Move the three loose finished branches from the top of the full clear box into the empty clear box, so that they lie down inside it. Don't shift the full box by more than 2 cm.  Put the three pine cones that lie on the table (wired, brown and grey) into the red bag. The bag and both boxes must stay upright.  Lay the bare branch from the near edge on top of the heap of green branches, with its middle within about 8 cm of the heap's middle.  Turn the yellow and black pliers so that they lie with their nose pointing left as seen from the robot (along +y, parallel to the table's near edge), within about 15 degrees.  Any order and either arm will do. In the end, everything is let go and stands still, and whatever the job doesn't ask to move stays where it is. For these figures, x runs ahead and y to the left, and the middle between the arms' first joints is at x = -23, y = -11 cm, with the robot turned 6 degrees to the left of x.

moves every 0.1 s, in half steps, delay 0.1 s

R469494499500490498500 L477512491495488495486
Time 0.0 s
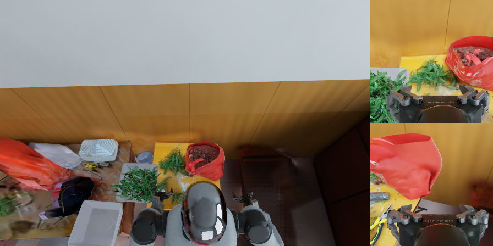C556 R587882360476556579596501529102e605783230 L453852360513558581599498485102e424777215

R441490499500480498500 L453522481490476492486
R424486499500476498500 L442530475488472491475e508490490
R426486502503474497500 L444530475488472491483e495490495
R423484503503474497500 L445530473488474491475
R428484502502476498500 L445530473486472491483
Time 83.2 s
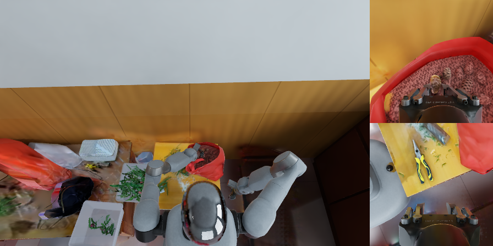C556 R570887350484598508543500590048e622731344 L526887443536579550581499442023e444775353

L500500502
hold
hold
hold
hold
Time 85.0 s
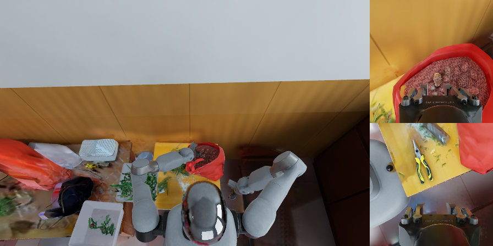C556 R570887350484598508543500590048e622731344 L516867434534579551582501443034e421768351

L480466434500500498500
L479478436
L480490432501498496500
L476496435
L476502433498498498500
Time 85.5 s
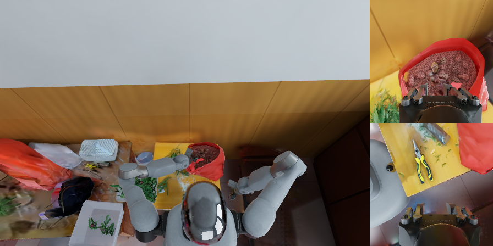C556 R570887350484598508543500590048e622731344 L509862420534578552583501445034e408766345

L475500437
L474500435500498500500
L471500436500496500500
L476500435
L473500437500498498500
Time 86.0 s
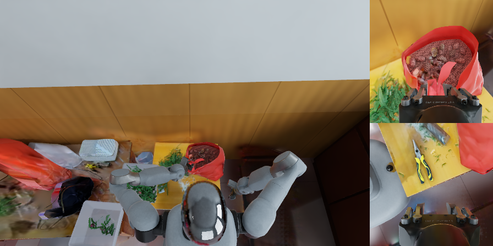C556 R570887350484598508543500590048e622731344 L501862405532578553585501448034e397766337

L471508438500496498500e466508458
L473516437e471512457
L475528445500496498500
L476536454500494498500
L478552460500496500500
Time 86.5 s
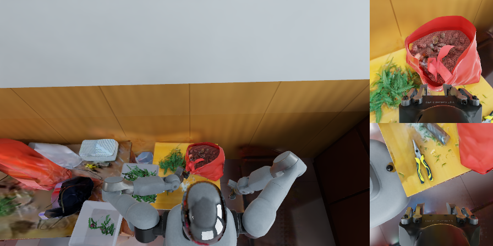C556 R570887350484598508543500590048e622731344 L493866391531577555587500451034e390767328

L479560475500496500500
L484568488500494500500
L489570495
L492572500500496500500
L489572504e522540484
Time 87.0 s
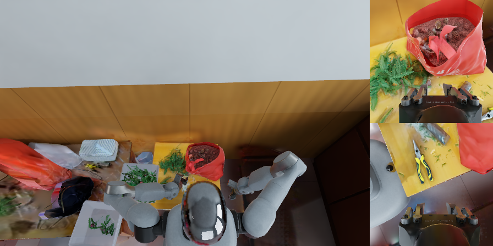C556 R570887350484598508543500590048e622731344 L489883386529577557589500455034e393774324

L492572506500496500500e526542483
L492572510
L495542511
L497536516
L506538518
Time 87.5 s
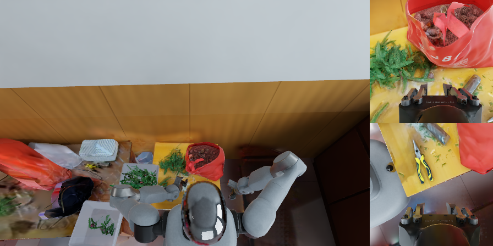C556 R570887350484598508543500590048e622731344 L489896388529577558590500456034e398781323

L504540517500498500500
L497524512
L500518510
L507518514
L507518514
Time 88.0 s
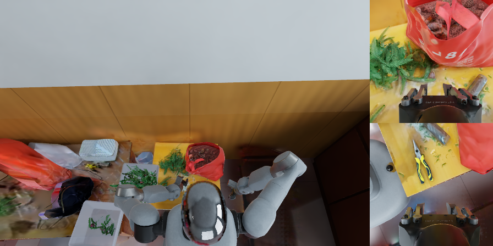C556 R570887350484598508543500590048e622731344 L490903391528577558590500456034e403785324

L504514511
L502514509e512512494
L506512510e512514494
L502514509
L504512509
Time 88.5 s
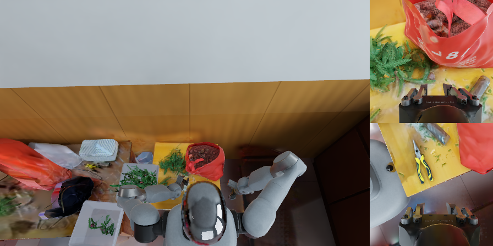C556 R570887350484598508543500590048e622731344 L491907393528577558590499457034e406787324

L503506505
L502502502
hold
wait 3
L506520518
L513540536
